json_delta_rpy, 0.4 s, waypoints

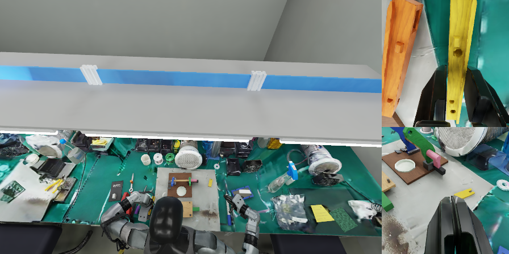R 229 -266 162, 61 71 -36, 77 -64 5, 0. L 171 182 15, 0 -2 -100, 11 99 -2, 15. Camera -48 -66 1090, 64 3 -76, 7 -100 2

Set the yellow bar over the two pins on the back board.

{"right": {"position": {"x": -8.5, "y": 0.5, "z": -8.1}, "rotation": {"roll": 1.4, "pitch": 2.7, "yaw": 0.0}}, "left": {"position": {"x": 0.0, "y": -0.1, "z": 2.0}, "rotation": {"roll": 0.5, "pitch": -0.3, "yaw": 0.0}, "grip": 0.00}}
